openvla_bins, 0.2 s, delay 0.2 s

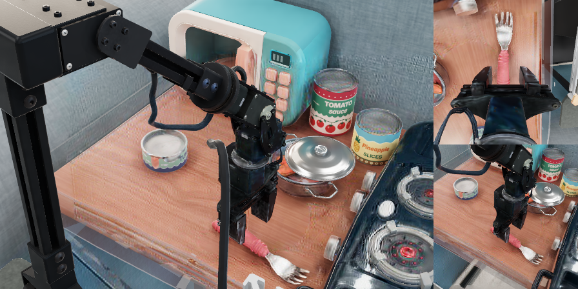R 37 90 695, 0 79 61, -66 46 -60, 42. Camera 552, 0 -78 -63

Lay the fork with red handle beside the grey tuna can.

128 130 129 127 127 128 211
